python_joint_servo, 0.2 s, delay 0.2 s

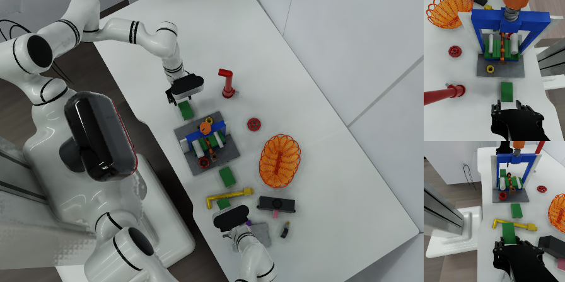R joints 15 72 -133 -82 -81 -49 -261, 242 -228 48, 4 48 -87, 100 -9 -1, 36. L joints -34 -97 119 79 124 80 -121, 300 182 46, -2 -15 -99, -99 10 0, 46. Camera 144 -314 1347, 13 24 -96, 87 -49 -1
right.servo_j([0.261, 1.263, -2.328, -1.431, -1.420, -0.863, -4.556])
right.gripper.move(0.036)
left.servo_j([-0.586, -1.694, 2.084, 1.377, 2.168, 1.398, -2.105])
left.gripper.move(0.046)

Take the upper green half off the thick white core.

right.servo_j([0.248, 1.303, -2.304, -1.319, -1.373, -0.882, -4.673])
right.gripper.move(0.000)
